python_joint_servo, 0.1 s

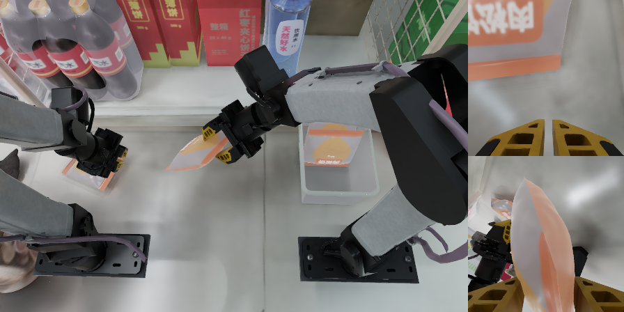R joints 34 92 44 -17 -37 85, 211 20 189, -6 69 -72, -69 -55 -47, 33. L joints 9 90 23 -9 10 -57, 228 257 84, 26 -14 -96, 87 -40 29, 4. Camera -93 -45 783, 43 4 -90, 2 -100 -3
right.servo_j([0.599, 1.614, 0.770, -0.292, -0.646, 1.485])
right.gripper.move(0.033)
left.servo_j([0.155, 1.572, 0.395, -0.157, 0.183, -1.001])
left.gripper.move(0.004)

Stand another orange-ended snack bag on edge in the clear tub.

right.servo_j([0.439, 1.457, 0.910, -0.653, -0.672, 1.529])
right.gripper.move(0.030)
left.servo_j([0.155, 1.571, 0.395, -0.157, 0.184, -0.999])
